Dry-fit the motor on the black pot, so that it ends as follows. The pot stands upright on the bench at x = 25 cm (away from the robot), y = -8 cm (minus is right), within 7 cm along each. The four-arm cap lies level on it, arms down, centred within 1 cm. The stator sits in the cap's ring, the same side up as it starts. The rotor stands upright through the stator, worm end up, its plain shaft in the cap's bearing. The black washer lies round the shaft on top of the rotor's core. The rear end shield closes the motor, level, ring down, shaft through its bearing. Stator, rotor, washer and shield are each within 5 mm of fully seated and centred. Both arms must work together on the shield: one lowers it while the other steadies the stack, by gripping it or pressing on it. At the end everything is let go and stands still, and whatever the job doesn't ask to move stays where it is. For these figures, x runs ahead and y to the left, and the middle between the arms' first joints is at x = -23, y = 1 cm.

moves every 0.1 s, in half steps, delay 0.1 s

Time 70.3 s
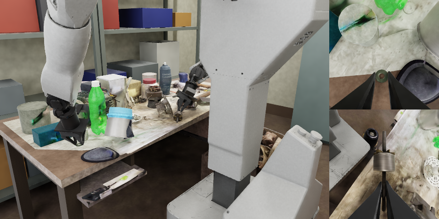C518 R517603550459577451410457509008e631527626 L422603477505593537599501485025e461474395

R528412531525490513492 L533382527500498507500
R521414550528488512492 L550394538
R503416563529488513492e528450527 L554402545
R480414575530488516492e515456526 L556410558
R470414568528488515492 L558414566501498506500
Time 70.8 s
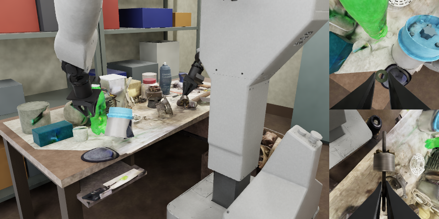C518 R523585562457584466414451489008e638515633 L435579485503593536599502485025e468462387

R469430554523490512492 L551434562
R465438549519492512492 L543448560
R468448544518492509492 L535460554
R479462527512494507492 L517470537
R474462526513494510492 L519474545505502503500
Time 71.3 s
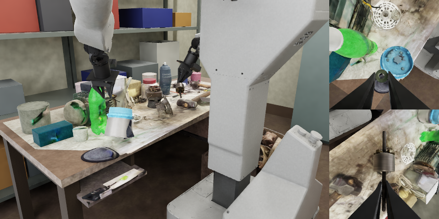C518 R517572575454586478418449473008e637508637 L447567498502593536599503486025e467462388

R471460532515494509492 L526474554
R467454538520492510492 L530472566
R471462527514494508492 L524476552
R473464525512494507492 L520482552505502503500
R473464528515494509492 L521486558505500503500
